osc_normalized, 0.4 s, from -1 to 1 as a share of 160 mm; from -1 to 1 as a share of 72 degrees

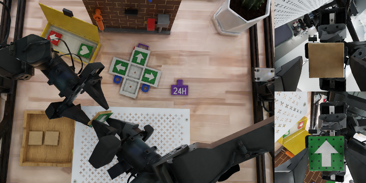R -120 65 248, 57 75 -35, -14 50 85, 45. L -102 82 244, -71 -71 -1, 62 -63 47, 58. Camera -116 -12 742, 14 0 -99, 3 -100 0

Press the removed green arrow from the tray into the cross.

[0.000, 0.000, 0.000, 0.000, 0.000, 0.000, 0.01, 0.216, 0.197, -0.009, 0.016, 0.003, 0.035, -0.47]
